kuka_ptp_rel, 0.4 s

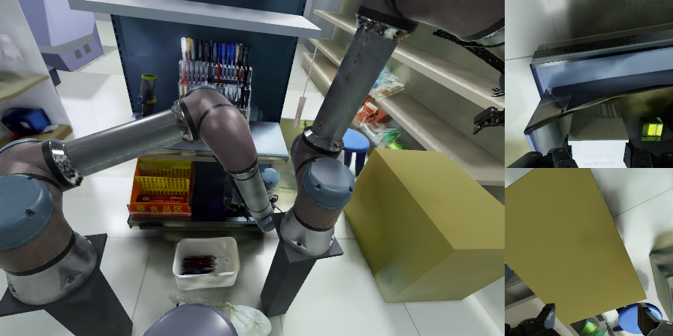R joints -14 -83 102 -122 -65 -63, 97 -925 252, 36 -31 -88, 61 79 -3, 87. L joints 16 -12 79 -170 -71 -53, 408 -332 -325, 38 -13 -92, 31 95 0, 53. Camera -339 5 566, 73 -25 -64, -23 -97 12

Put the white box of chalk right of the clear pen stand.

R: GRIP(87.4)
L: PTP_REL {A1 -2.36, A2 -5.07, A3 14.83, A4 -21.17, A5 5.05, A6 -15.71}
L: GRIP(12.9)
